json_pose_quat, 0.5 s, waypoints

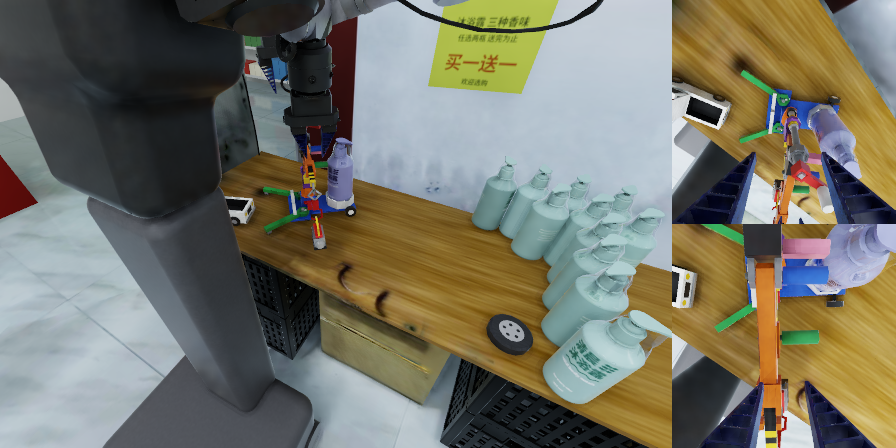R 292 -104 259, 13 9 -99, 60 -80 0, 38. L 447 72 351, 4 -3 -100, 72 -69 5, 59. Camera -279 -440 585, 69 33 -64, 44 -90 1
{"right": {"position": [0.292, -0.104, 0.259], "rotation": [0.024, -0.946, -0.313, -0.077], "gripper": 0.038}, "left": {"position": [0.447, 0.072, 0.351], "rotation": [0.021, 0.919, 0.394, 0.010], "gripper": 0.059}}

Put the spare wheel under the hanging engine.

{"right": {"position": [0.274, -0.195, 0.258], "rotation": [0.003, -0.944, -0.322, -0.070], "gripper": 0.044}, "left": {"gripper": 0.060}}
